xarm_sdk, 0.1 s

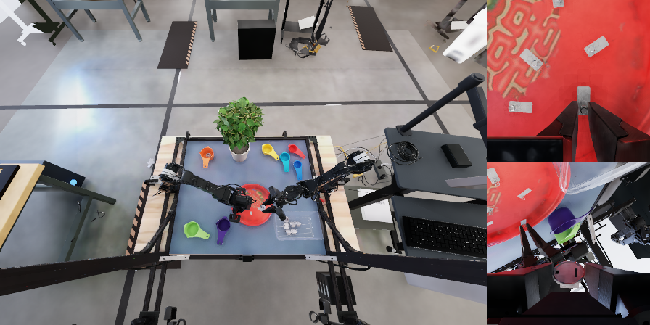R -141 -84 141, -32 87 -38, -86 -11 49, 33. L -120 28 45, -8 -34 -94, -98 20 1, 8. Camera -301 19 1035, 43 0 -90, 0 -100 0
right.set_servo_cartesian([-140.6, -83.6, 140.6, 127.3, 51.5, -128.7])
right.set_gripper_position(348)
left.set_servo_cartesian([-120.3, 28.2, 45.0, 179.5, -20.2, -101.4])
left.set_gripper_position(80)

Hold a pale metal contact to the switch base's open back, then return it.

right.set_servo_cartesian([-140.7, -83.6, 140.6, 127.4, 51.5, -128.6])
right.set_gripper_position(0)
left.set_servo_cartesian([-126.7, 18.7, 74.0, 176.8, -27.0, -92.9])
left.set_gripper_position(0)
